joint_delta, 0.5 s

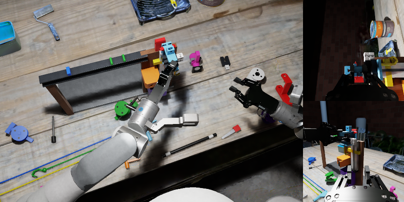R joints 59 103 -97 -107 92 -45 41, 396 -333 290, 73 66 16, 67 -74 0, 26. L joints -57 20 69 -107 37 28 -20, 492 -155 342, 69 -72 0, 0 0 -100, 16. Camera 119 34 1067, 37 -12 -92, -31 -95 0

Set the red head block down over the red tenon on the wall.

R500500500500500500500501 L514503509508506492518484
